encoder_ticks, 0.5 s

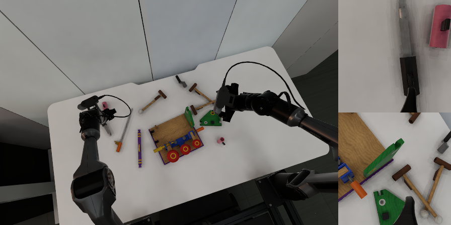R joints 12 99 -61 14 28 -54, 384 -155 228, 49 30 -82, 80 -52 29, 72. L joints -5 138 -102 7 44 -14, 530 335 72, 30 5 -95, 17 -98 0, 44. Camera 197 119 916, 29 -10 -95, -33 -94 0
2189,3171,1351,2204,2361,1434,72,1988,3617,887,2125,2544,1887,44

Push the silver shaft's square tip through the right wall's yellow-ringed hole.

2189,3171,1351,2204,2361,1434,72,2015,3642,863,2113,2570,1879,44
